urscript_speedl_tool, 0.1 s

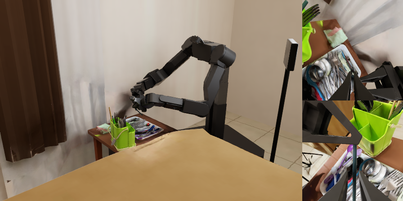R -93 697 1750, -2 55 -83, -94 28 20, 18. L -113 664 1699, -70 48 52, 4 -70 71, 5. Camera 868, 0 34 94, 100 0 0

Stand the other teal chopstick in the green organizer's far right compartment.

speedl(in_tool([-0.008, 0.004, -0.020, 0.00, 0.00, 0.00]), a=5) # right
rq_move(206) # right
speedl(in_tool([0.025, 0.022, -0.015, 0.00, 0.04, 0.06]), a=5) # left
rq_move(255) # left
